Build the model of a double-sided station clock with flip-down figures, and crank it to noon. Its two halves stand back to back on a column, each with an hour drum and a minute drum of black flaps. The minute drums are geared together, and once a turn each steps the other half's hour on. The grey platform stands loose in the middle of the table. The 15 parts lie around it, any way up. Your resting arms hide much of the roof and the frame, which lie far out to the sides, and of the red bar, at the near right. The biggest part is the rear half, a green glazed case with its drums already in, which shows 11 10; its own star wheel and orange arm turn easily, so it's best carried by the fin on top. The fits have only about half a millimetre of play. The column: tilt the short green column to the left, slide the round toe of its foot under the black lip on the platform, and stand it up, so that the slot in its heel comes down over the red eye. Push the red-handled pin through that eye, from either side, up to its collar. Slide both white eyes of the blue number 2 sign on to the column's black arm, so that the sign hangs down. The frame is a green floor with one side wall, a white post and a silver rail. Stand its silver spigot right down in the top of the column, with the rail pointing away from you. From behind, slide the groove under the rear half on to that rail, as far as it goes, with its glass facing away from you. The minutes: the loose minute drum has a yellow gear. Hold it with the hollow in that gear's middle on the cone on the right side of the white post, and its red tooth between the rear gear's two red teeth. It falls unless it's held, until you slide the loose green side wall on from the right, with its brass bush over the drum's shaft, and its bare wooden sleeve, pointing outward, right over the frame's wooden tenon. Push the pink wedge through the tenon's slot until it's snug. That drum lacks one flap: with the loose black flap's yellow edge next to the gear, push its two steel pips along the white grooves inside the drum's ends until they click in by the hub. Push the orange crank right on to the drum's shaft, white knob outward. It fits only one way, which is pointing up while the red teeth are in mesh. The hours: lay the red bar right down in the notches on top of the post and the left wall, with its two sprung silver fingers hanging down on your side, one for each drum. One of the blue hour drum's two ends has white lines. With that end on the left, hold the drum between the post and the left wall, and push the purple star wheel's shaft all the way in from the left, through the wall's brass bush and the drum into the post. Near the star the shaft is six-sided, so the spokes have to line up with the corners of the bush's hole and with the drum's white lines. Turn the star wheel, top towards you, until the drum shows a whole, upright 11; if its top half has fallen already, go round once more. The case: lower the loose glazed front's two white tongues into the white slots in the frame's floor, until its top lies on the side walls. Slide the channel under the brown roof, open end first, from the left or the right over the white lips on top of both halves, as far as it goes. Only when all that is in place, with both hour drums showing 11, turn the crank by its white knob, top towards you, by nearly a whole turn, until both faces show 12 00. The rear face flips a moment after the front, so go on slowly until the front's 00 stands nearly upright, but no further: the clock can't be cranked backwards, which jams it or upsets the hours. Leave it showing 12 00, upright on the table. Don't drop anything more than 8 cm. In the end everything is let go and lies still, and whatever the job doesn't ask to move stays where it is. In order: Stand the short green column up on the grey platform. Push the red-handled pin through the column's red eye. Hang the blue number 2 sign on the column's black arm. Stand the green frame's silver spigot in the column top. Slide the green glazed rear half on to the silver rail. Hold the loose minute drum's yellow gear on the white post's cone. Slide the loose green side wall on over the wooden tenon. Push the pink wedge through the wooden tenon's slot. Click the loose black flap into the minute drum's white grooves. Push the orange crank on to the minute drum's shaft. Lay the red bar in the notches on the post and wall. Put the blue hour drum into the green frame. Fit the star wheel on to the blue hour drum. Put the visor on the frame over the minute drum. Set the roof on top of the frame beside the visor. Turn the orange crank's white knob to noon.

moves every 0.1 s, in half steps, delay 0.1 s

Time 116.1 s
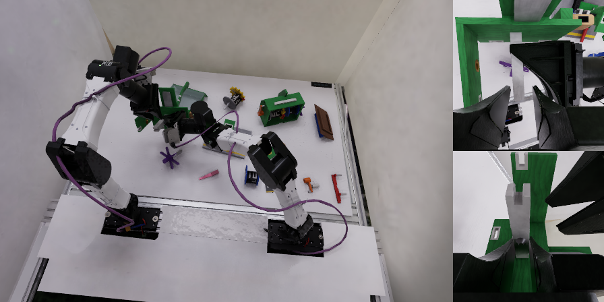C562 R443687384402514515494412547018 L444676379533590528594469489033

R501482496 L553490530507500439500
R501496498 L555482530510498438500
R523494478490498503490 L555480530509500439500
R545488457481496506490 L558478529508502441500
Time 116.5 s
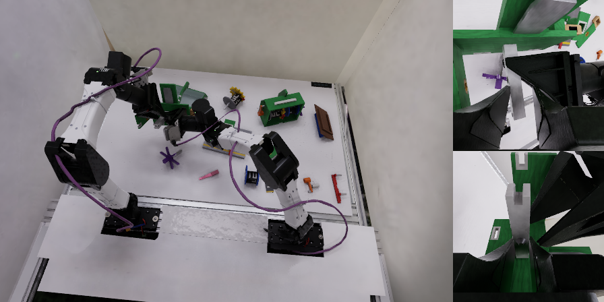C562 R444685385402512517497411546018 L447678382551580531586449492034

R565486438473494509490 L561476526508504443500
R550484444475492510490 L547476528511504457500
R553474447476492515490 L534476536515502463500
R559470449474492518490 L521484535514500467500
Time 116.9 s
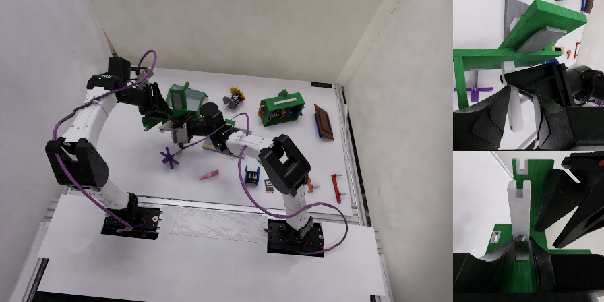C562 R452685379402514516497416555018 L455677384568566531571430492033

R579476446470494517490 L518496532510498465500
R566478464477496515490 L510498525506496472500
R569484474476500515490 L516494521504498472500
R571490474474502514490 L517492519504498472500
